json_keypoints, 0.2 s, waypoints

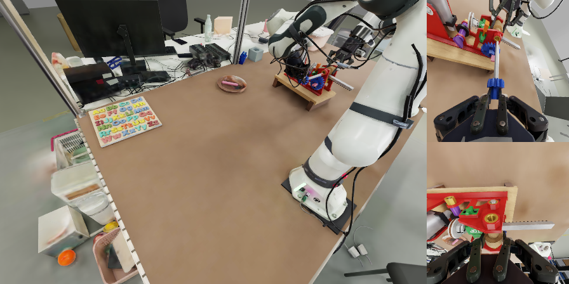R 324 -81 209, 6 50 -86, -99 11 0, 44. L 352 174 212, -48 -48 -74, -86 7 51, 20. Camera 4 1086 669, 47 -45 -76, -62 -78 7
{"right": {"points": [317.0, -140.8, 312.5, 355.8, -84.3, 208.9, 292.1, -77.4, 208.6]}, "left": {"points": [409.5, 231.1, 300.0, 334.7, 175.3, 221.8, 369.2, 172.4, 201.3]}}

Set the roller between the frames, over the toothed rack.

{"right": {"points": [316.3, -140.4, 313.4, 335.9, -82.3, 209.6, 312.2, -79.6, 209.3]}, "left": {"points": [413.9, 223.9, 299.9, 346.8, 167.1, 217.5, 363.9, 165.9, 207.0]}}
